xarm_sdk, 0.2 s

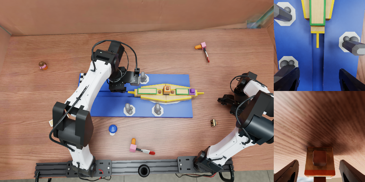R 229 -499 26, -30 -40 -87, 80 -59 -1, 57. L 351 85 143, -2 -23 -97, -100 6 0, 57. Camera 32 32 909, 36 -1 -93, -4 -100 0
right.set_servo_cartesian([229.4, -499.4, 25.6, -179.6, 30.0, 53.7])
right.set_gripper_position(518)
left.set_servo_cartesian([351.2, 85.3, 142.6, 179.7, -13.5, -93.1])
left.set_gripper_position(516)

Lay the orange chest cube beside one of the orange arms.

right.set_servo_cartesian([229.6, -498.5, 24.6, -179.7, 29.8, 53.6])
right.set_gripper_position(156)
left.set_gripper_position(519)
